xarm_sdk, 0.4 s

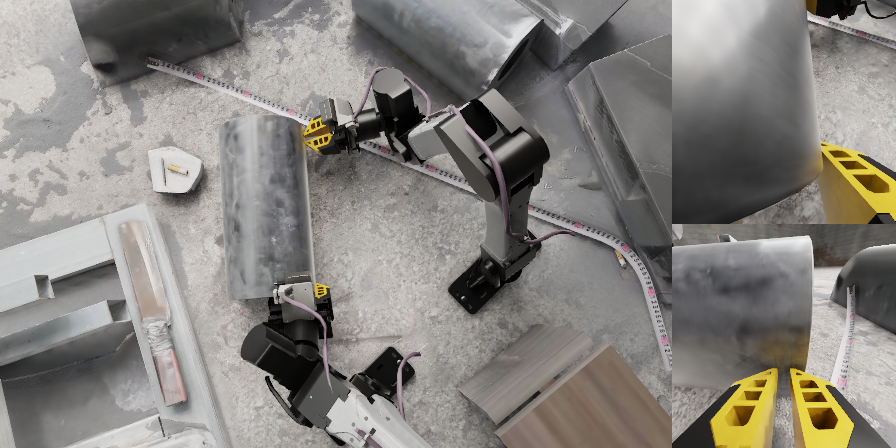R 425 -83 58, 54 82 -19, 83 -55 -2, 10. L 224 128 70, 56 -45 -70, -60 -80 3, 51. Camera 182 81 981, 10 -9 -99, -69 -72 0
right.set_servo_cartesian([424.5, -82.8, 57.6, -172.7, -78.7, 49.3])
right.set_gripper_position(92)
left.set_servo_cartesian([224.1, 128.1, 70.5, 177.5, -45.7, -35.2])
left.set_gripper_position(462)

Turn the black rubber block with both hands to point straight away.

right.set_servo_cartesian([427.2, -65.6, 83.5, -203.2, -81.4, 85.2])
left.set_servo_cartesian([215.9, 97.1, 91.8, 174.2, -49.8, -35.7])
left.set_gripper_position(361)
